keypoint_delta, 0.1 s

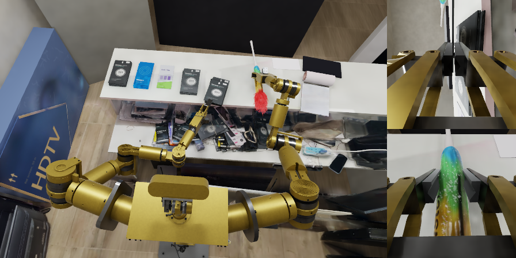R 418 1082 938, 2 66 75, 100 0 -3, 32. L 111 1073 717, 43 18 88, -6 98 -17, 3. Camera 1464, 2 89 45, 100 -2 0

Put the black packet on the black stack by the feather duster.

R500500500532500499467500501 L500498503500496501500505499
